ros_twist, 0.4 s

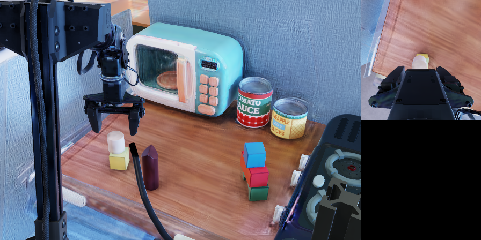R 305 149 86, -2 1 -100, 42 -91 -1, 56. Camera -193 -265 541, 71 41 -57, 50 -87 0

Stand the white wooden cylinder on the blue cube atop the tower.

twist: {linear: {x: 0.000, y: 0.000, z: 0.001}, angular: {x: 0.00, y: 0.00, z: -0.01}}
gripper: {position: 0.056}
